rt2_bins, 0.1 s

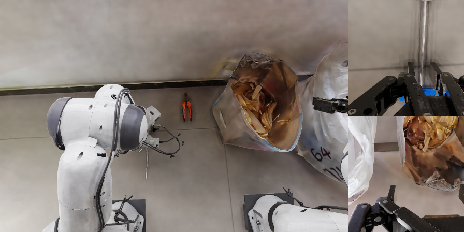R 352 -362 582, 47 -1 -88, 1 100 -1, 87. L 400 210 14, 0 -1 -100, 5 100 -1, 27. Camera 172 82 1163, 25 -1 -97, -4 -100 0

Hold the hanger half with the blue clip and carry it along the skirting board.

0 128 128 128 128 128 128 2 128 128 128 128 128 128 183
